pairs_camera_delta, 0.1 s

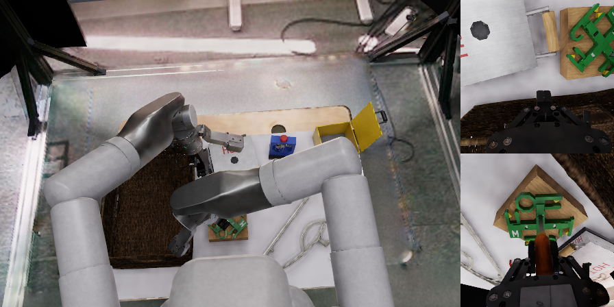R -29 178 1146, 18 24 95, -72 -63 30, 18. L -63 55 1206, 26 54 80, 2 82 -57, 0. Camera 1238, -2 -41 -91

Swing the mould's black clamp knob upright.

R: position x=+1 y=+1 z=+4 grip=-18 | L: position x=+0 y=+0 z=+0 rotation rx=+0.0 ry=+0.0 rz=+0.0
